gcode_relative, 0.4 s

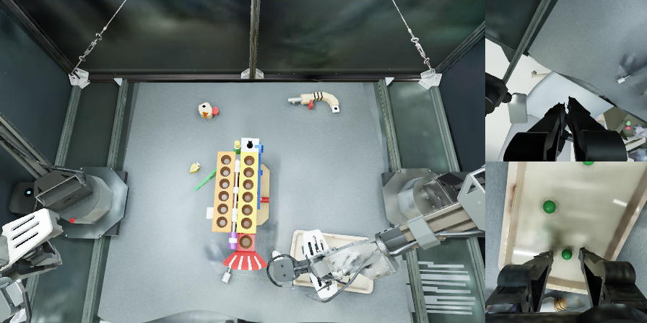R -157 -156 17, 0 2 -100, -98 -19 0, 30. L -157 356 316, -25 -18 -95, 57 -82 0, 0. Camera -146 29 828, 32 1 -95, 1 -100 0

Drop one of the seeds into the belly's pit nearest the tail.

T1 G91 G1 X0.6 Y0.5 Z0.1 A0.0 B-0.1 C-0.3 S0.0
